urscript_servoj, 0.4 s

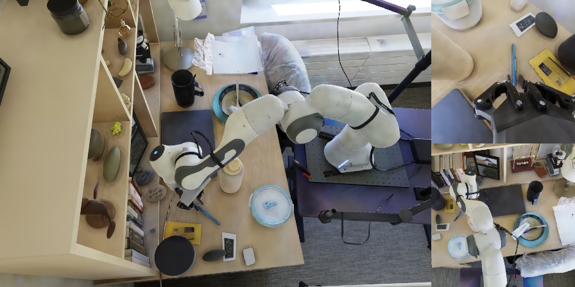R joints 8 63 14 -59 9 102 48, 632 287 26, -41 28 -87, 58 81 -1, 29. Camera 550 603 1231, 2 -45 -89, -100 -6 1
servoj([0.1416, 1.1028, 0.2530, -1.0344, 0.1593, 1.7864, 0.8349])
rq_move(172)

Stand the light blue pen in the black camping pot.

servoj([0.1414, 1.1304, 0.2576, -1.0170, 0.1662, 1.7964, 0.8296])
